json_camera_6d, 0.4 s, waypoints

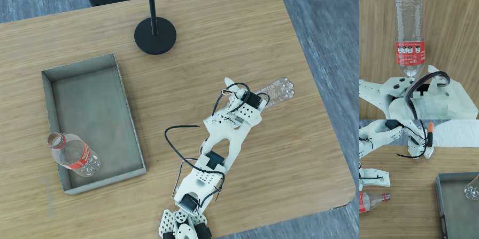R 147 -14 769, 10 20 98, 44 87 -22, 98. Camera 810, 1 -32 -95
{"arm": {"position": [0.147, -0.014, 0.769], "rotation": [0.894, -0.449, 0.000, 0.438, 0.871, -0.222], "gripper": 0.098}}

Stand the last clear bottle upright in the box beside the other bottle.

{"arm": {"position": [0.165, -0.019, 0.762], "rotation": [0.894, -0.449, 0.000, 0.438, 0.871, -0.222], "gripper": 0.099}}
